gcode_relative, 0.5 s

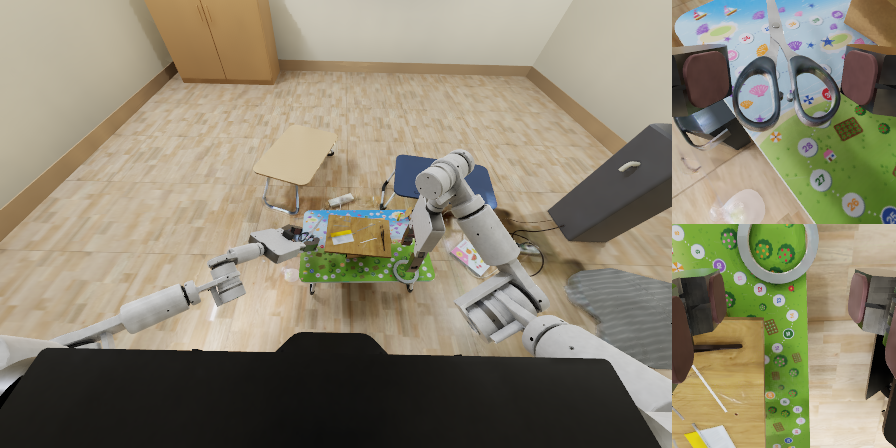R 500 -289 175, 0 0 -100, -100 7 0, 101. L 646 121 83, 63 -46 -63, -60 -80 -2, 63. Base. Camera 65 -3 962, 59 0 -80, 2 -100 2

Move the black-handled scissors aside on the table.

T2 G91 G1 X0.0 Y0.0 Z0.0 A0.0 B0.0 C0.0 S31.2
M100 (base) 25.1 -2.7 0.0
